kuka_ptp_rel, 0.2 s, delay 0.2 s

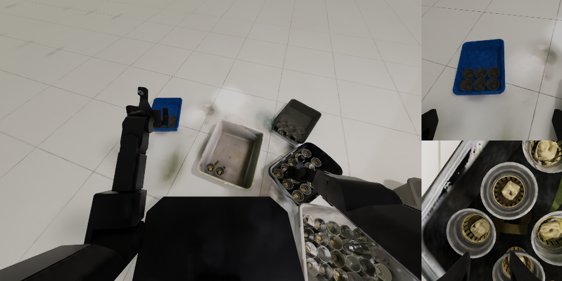R joints -26 23 -5 0 -16 22 17, 449 -437 109, 31 6 -95, -29 -94 -15, 34. L joints 8 -9 1 99 1 0 -49, 608 270 477, 84 10 -53, 3 -99 -14, 99. Torso joints 259. Base. Camera 219 26 905, 50 0 -87, 0 -100 0

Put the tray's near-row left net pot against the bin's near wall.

R: PTP_REL {A1 0.00, A2 0.00, A3 0.00, A4 0.00, A5 0.00, A6 -0.11, A7 0.09}
R: GRIP(34.4)
L: PTP_REL {A1 0.23, A2 -0.01, A3 0.00, A4 0.56, A5 0.01, A6 0.00, A7 -0.87}
L: GRIP(99.7)
SET_torso({t1 3.1})
